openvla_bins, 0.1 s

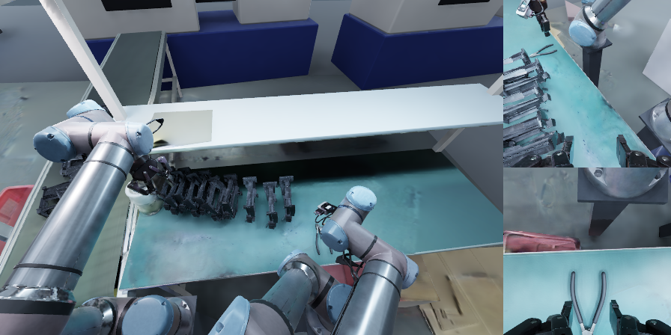R 318 285 815, 1 64 77, -100 4 -3, 43. L -284 75 673, 51 73 46, -46 68 -57, 49. Camera 926, 0 -64 -77

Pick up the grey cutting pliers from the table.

128 131 131 128 128 128 243 128 128 128 128 128 128 142
